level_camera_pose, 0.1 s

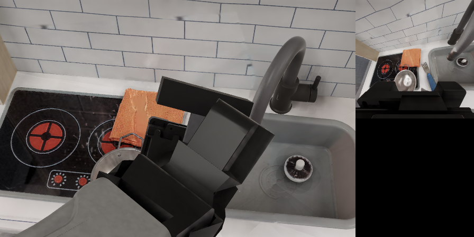R -21 506 235, -11 71 70, 96 26 -12, 34. Camera 586, 0 83 56, 100 0 0
R495626309489571570596526488034

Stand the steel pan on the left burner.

R494626307492571570597521490034
